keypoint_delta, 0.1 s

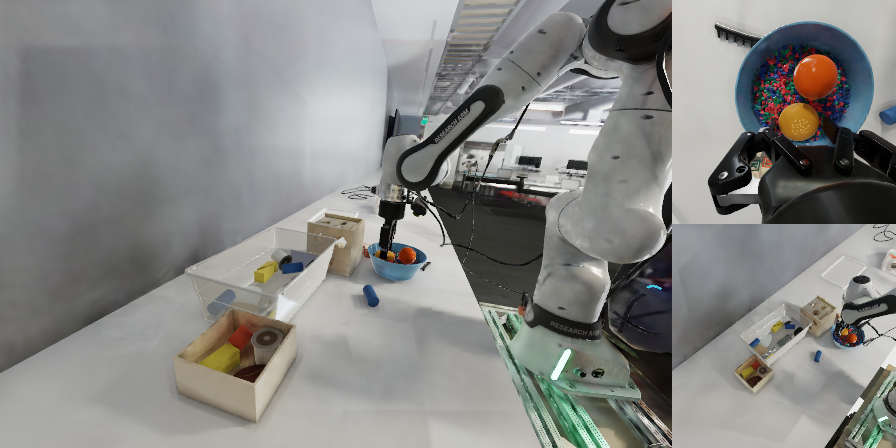R 178 308 765, 0 100 0, -36 0 -93, 72. Camera 366, 2 28 96, 100 -8 0

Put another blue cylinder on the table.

R500433501497502492501499500
